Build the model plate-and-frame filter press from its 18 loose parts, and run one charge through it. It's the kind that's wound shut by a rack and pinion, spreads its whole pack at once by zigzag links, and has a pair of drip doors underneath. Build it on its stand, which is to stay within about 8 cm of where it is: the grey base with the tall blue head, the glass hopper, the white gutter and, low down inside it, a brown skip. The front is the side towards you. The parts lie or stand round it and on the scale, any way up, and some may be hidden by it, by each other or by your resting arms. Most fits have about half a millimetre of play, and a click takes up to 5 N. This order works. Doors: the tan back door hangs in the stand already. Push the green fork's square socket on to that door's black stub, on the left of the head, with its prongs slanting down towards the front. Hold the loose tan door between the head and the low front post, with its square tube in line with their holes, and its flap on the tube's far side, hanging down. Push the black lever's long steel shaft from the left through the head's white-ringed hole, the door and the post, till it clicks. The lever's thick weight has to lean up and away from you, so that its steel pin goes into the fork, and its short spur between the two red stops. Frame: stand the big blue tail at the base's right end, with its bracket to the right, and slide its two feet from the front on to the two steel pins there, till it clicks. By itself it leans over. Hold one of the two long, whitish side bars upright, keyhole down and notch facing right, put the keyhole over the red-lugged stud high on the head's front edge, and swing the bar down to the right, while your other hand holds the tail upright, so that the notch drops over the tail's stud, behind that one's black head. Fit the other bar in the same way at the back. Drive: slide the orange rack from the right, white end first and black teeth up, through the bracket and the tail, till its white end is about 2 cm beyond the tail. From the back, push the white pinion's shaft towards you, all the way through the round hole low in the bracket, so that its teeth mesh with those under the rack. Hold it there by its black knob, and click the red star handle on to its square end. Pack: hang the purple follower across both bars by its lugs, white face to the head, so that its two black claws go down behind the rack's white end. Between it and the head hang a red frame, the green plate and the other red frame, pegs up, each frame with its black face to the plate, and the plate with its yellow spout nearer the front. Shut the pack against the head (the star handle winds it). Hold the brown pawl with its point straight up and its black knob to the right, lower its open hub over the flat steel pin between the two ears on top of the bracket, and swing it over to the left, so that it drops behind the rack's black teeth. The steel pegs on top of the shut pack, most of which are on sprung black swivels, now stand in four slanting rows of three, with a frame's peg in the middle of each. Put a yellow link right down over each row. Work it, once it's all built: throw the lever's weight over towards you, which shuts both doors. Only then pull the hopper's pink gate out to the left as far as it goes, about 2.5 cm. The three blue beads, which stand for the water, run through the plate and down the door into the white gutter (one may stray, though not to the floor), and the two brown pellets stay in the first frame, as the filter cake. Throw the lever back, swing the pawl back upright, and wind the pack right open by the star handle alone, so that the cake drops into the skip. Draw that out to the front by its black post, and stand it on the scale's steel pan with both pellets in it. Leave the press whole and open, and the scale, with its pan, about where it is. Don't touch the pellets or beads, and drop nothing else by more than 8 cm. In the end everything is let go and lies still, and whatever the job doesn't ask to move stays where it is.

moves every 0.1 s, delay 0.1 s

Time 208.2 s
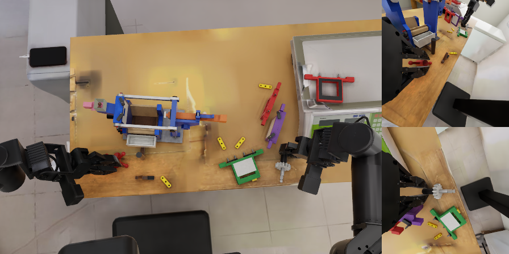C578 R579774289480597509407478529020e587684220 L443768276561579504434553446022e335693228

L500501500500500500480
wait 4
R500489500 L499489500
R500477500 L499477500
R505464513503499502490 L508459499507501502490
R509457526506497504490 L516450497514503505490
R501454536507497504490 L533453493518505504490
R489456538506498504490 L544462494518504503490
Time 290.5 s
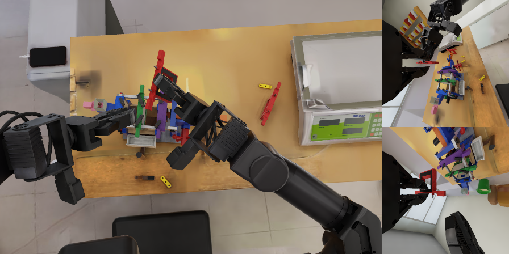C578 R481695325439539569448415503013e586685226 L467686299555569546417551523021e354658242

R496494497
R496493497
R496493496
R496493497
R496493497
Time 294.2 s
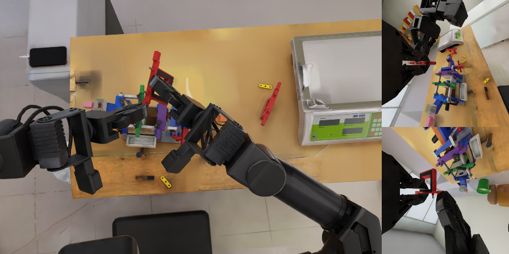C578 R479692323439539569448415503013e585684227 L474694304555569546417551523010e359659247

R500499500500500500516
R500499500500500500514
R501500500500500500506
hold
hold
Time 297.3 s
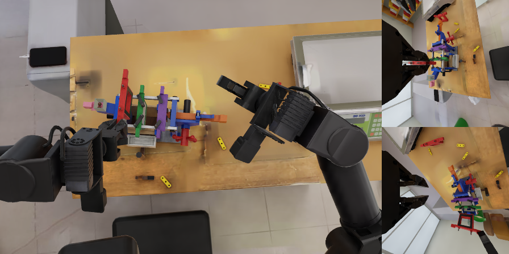C578 R524701324461574555422442522027e586682224 L456704297506586550400503508010e369648247

R520514507496500496500e497507511 L499510499499500503491e504504506
R519516507496500496500 L499509500
R524519509496500494500 L500510500
R529521511495501494500 L500511499
R518515507496501496500 L500508500
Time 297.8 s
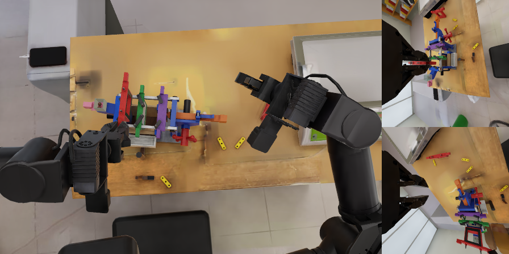C578 R537710329468581550417451526027e584684230 L456708296504586550400500507010e370649248

R518515507497501496500 L499504500
R524520509496501494500 L499502501
R529524510494501493500 L499502501
R517516507496500495500 L499502500
R518515507496501495500
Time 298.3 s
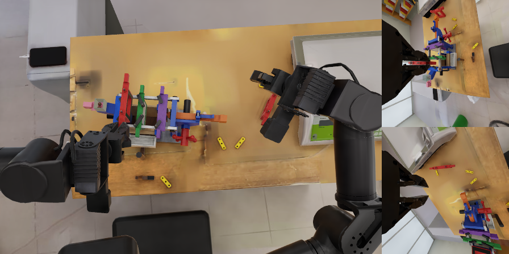C578 R549718333477586545413461530027e581684236 L456710296503587550400500507010e370650249

R523520508496501493500
R527524510495501493500
R516516507496501496500e489505517
R516517507496501495500e488506518
R519523507494501492500
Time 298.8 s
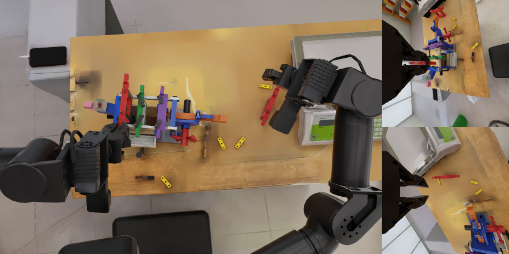C578 R560727337487591539410472534027e576685244 L456710296503587550400500507010e370650249

R523527508493502491500
R514517506496501495500
R510515504496501495500
R511518503495502492500
R508519503494501492500
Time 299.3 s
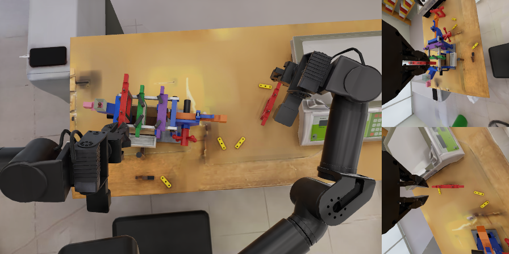C578 R569737339500595531408487538027e570685252 L456710296503587550400500507010e370650249

R508516502495501494500
R505510502497501496500
R503508502498501498500
R501509502
R500508501499500499500
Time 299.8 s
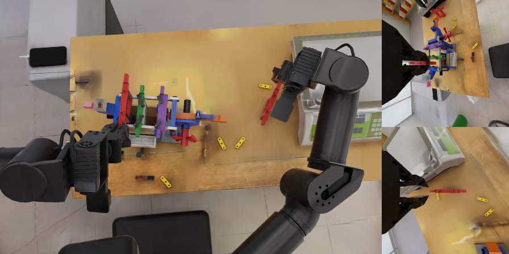C578 R573744340508596525409497541027e564685257 L456710296503587550400500507010e370650249

R500508501
R500508501499500498500
R500507501
R501507501
R500506501
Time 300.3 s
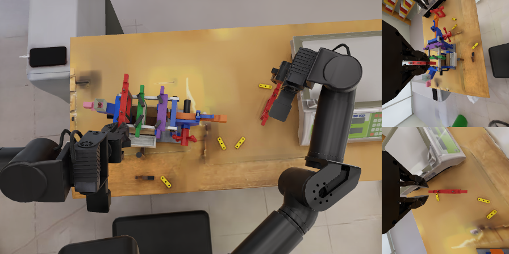C578 R573747341510597524409499541027e564686258 L456710296503587550400500507010e370650249

R499503500
R499502499e501496499
Re501495499
R503500499
hold
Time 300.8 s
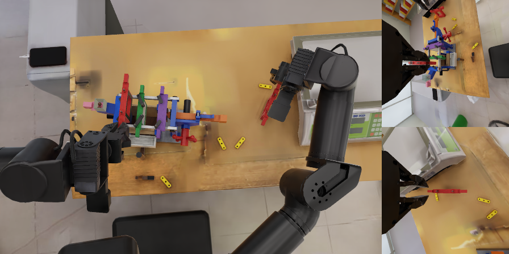C578 R573748341509597524409499541027e564685257 L456710296503587550400500507010e370650249

hold
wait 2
L501505498505500500491
L502509496509499500491
L501511492508500500491
L501507495505501500491
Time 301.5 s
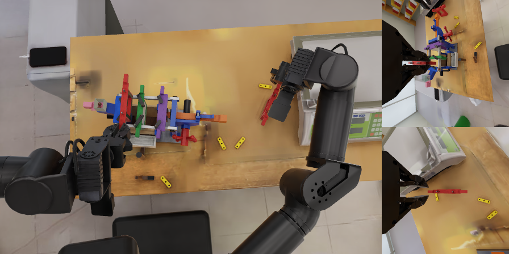C578 R573748341510597524409499541027e564685257 L456712296503583555400500506010e370650249

L499505498
L499504500
L500504499
L500504497
L500504498499500500491
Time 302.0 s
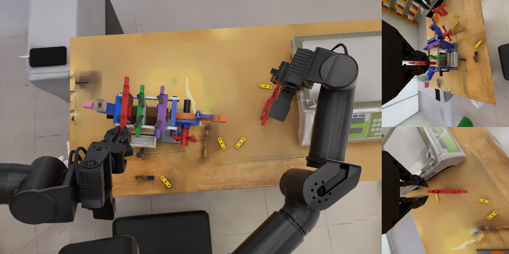C578 R573748341510597524409499541027e564685257 L456715294504581559400500506010e369651249

L500504500498500500491
L500504501497500500491
L500504501497500501491
L500503501
hold
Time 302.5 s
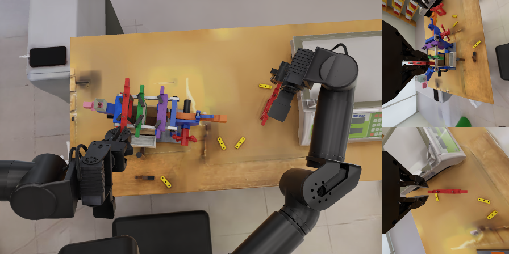C578 R573748341510597524409499541027e564685257 L456716295503582556400500506010e369651249

hold
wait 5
L500503503496500500491
L501506506492500500491
L501514504494500500491
L501519502
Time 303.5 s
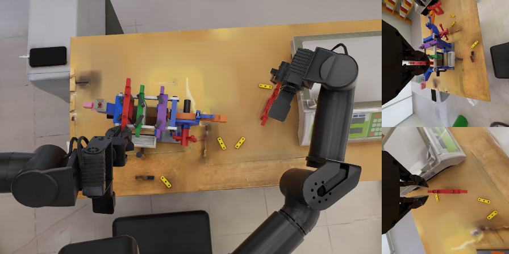C578 R573748341510597524409499541027e564685257 L456719296503586551400499507010e370652250

L501516500
L501513500
L501512500
L501511500
L501509500
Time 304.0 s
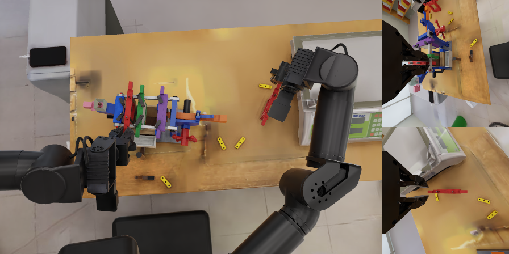C578 R573748341510597524409499541027e564685257 L456726296503587550400499507010e371655252

L501508499
L501508500
L501507500e499508504
L501507500e499508504
L501505499
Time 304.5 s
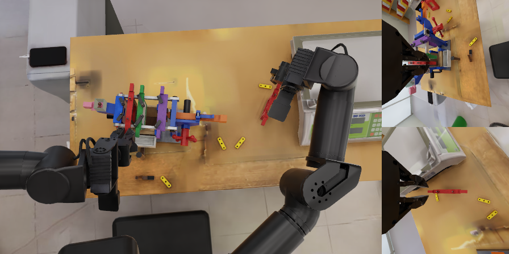C578 R573748341510597524409499541027e564685257 L456730296503587550400499507010e371657254

hold
hold
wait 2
L500500501500500500514
L500500500500500500512
L500500500500500500510
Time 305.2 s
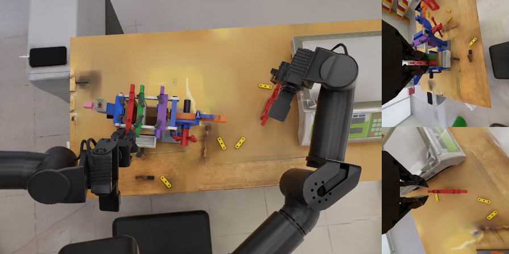C578 R573748341510597524409499541027e564685257 L457731296503587550400499507014e371658254

hold
hold
hold
R501508503
R502514505
R500514504
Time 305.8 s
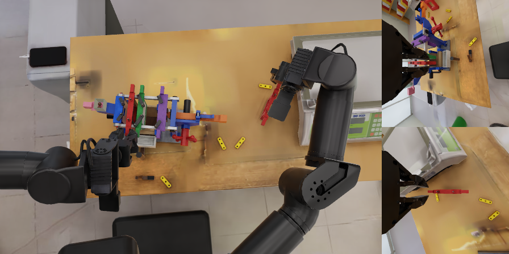C578 R573750342510596524409499541027e563685258 L457731296503587550400499507020e371658254

R501512502
R501510501
R501509501
R501508501
R501507501
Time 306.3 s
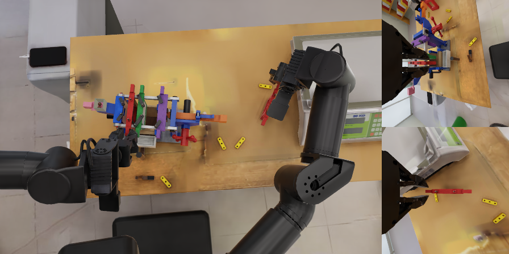C578 R574755343510597524409499541027e561686260 L457731296503587550400499507020e371658254

R501505500
R500505500
R500506501
R501506500
R500503500500500500473
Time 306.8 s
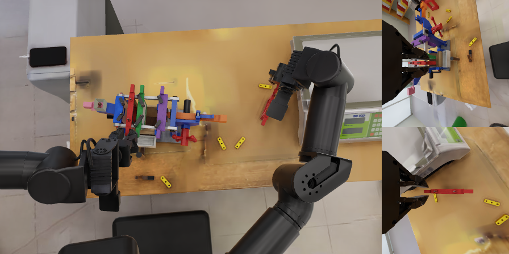C578 R574757344510597524409499541027e560686261 L457731296503587550400499507020e371658254

R501502500500500500473
R501501499500501500481
R500501499499501500491
R501501499500500500491e500496500
R501500499500500500491e501496499
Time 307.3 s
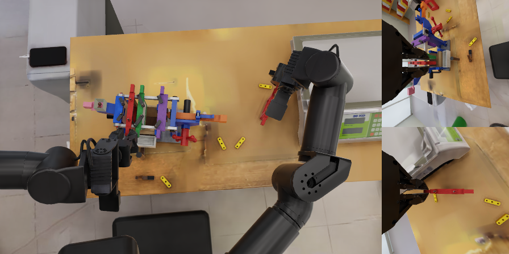C578 R574757344509597524409499541010e560686261 L457731296503587550400499507020e371658254

R503501498
R502501499
hold
hold
hold
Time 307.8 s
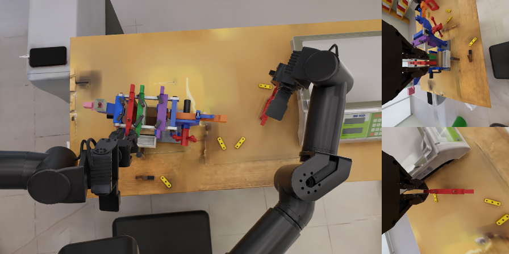C578 R574757344510597524409499541010e559685261 L457731296503587550400499507020e370658254

R500488499 L500489494
R500476499 L499479488
R498474501499494499491 L485477492501498496500
R496479500498489498491 L472482497501496493500
R493478500498488497491 L465486499500495492500
R495481499498489497491 L464490502500496493500
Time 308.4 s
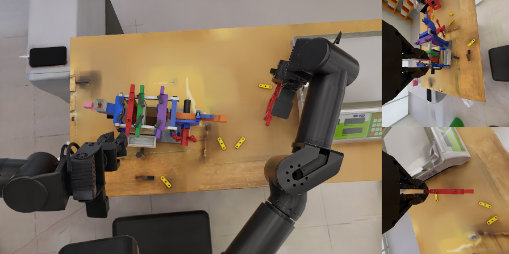C578 R573749343509597522405501531010e552678265 L450723292506586550400505504020e362658248

R493484497497488497491e483483505 L463495505500496494500e460522475
R491485497497488497491e489484502 L461498507500496494500e462525474
R493489499498492498491 L474501503499497496500
R498490497498492497491 L474500504500497496500
R493489495497489497491 L470501505500498495500
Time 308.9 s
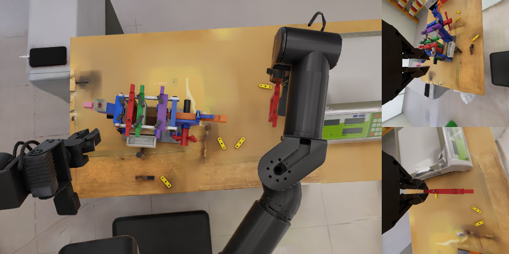C578 R569743341508598520401506513010e547671266 L434721294512586550401515498020e345666236

R489487494497487498491 L462501507500496494500
R495491496498492498491 L473501505499497496500
R493492496499493498491 L473502505499497496500
R490491494498490498491 L469503506499497495500
R488488494497487498491e500479492 L461503509499496495500
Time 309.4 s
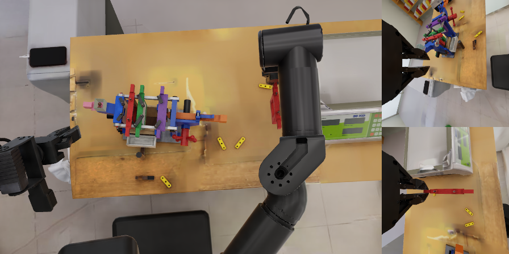C578 R564739339508598517401509495010e548666264 L420721297517585551403523495020e336673224

R493491496498492499491e497482494 L473502506500497497500
R498490494498492497491 L474503506500496496500e491515483
R492490494498490498491 L469504505499497495500
R486489494498487498491 L461505508498496494500
R491492496499492499491 L474503506499497496500
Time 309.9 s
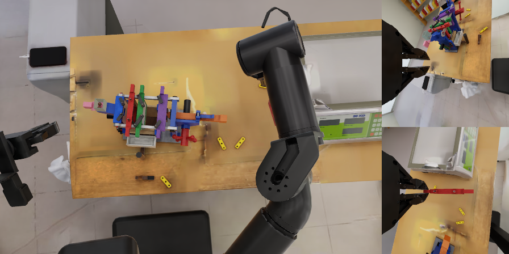C578 R559734336508599514403511477010e548658261 L405723300522583551405530491020e330680214

R490492495498492499491e494482493 L474503506499496495500
R488491493497489499491e492478492 L469504506498496493500
R490487492497487497491 L461505509498494492500
R485486491497484498491 L477503505499496495500
R478485489497481498491 L491503501
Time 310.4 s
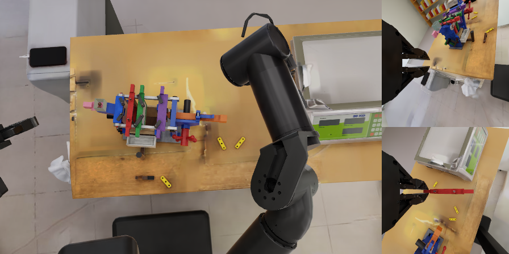C578 R553730333507599511410511457010e546650257 L391724303527582551410540484020e328684206

R475484488497480498491 L499502499
R476484489496480499491e492478486
R476485488496480499491e492479487
R479485488497481498491
R476485488496481500491
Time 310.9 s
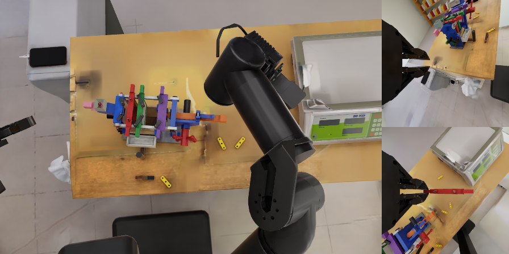C578 R541723327506600506431508428010e544641251 L390724303528582551410541483020e328684205

R475486488496480500491
R476486488497480500491
R475487487497481500491
R485492493498489500491
R487493494498490500491
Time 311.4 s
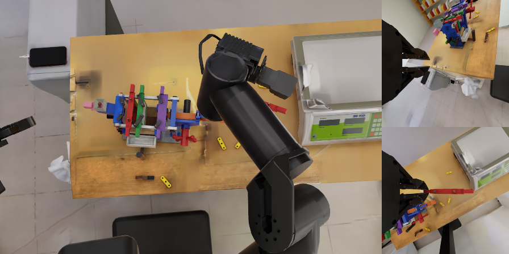C578 R529716321504600501458503409010e543635245 L390724303528582551410541483020e328684205

R485492493498488500491
R484492493499488500491
R490495496499493501491
R491496496499494501491
R491496497499493501491
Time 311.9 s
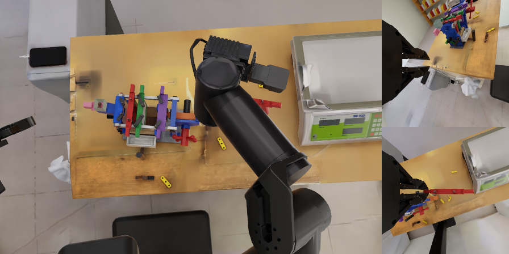C578 R523714318504600499474500404010e542633243 L390724303528582551410541483020e328684205

R491496496499494501491
R493497497500495500491
R494497497500495500491
R493497497499495501491
R493497498499496501491
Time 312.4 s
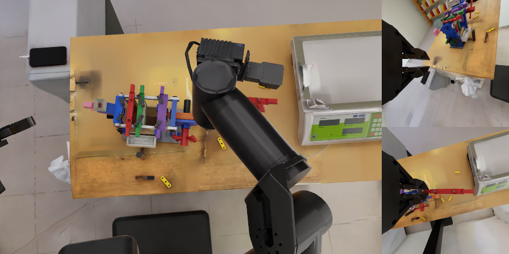C578 R520712316504600497483498401010e542632242 L390724303528582551410541483020e328684205

R494497498500496501491
R496498499
R498498500
R499499500
hold
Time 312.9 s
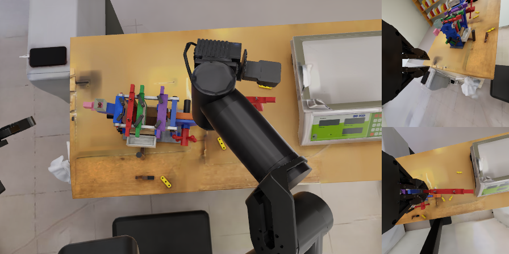C578 R519711316504600497487498401010e543632241 L390724303528582551410541483020e328684205

R489495495499492501491
R478491490497484501491
R473489488497480502491
R474490489497480502491
R474490489497480503491
R474491489497480503491
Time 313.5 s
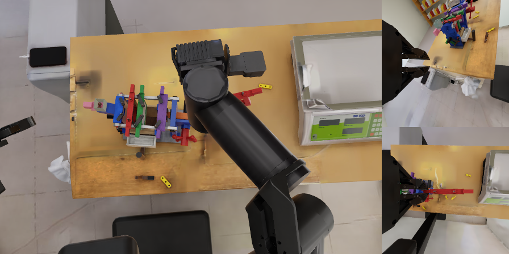C578 R508707311503600493516492402010e543631240 L390724303528582551410541483020e328684205

R475492488497480503491e496497498
R475492488497481503491e494496499
R476491489497481503491
R475492490497481504491
R476494490497481504491
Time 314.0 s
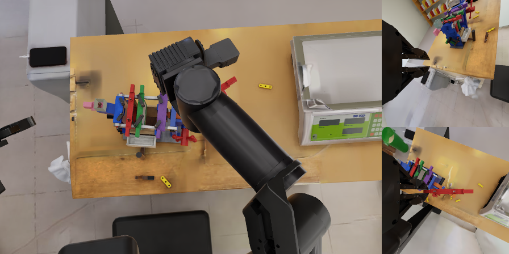C578 R496703305502599487550488414010e541631241 L390724303528582551410541483020e328684205

R476494489497480504491e493499503
R476495489497480505491e491498503
R478495491498481504491
R479497491497482504491
R478498490497481504491
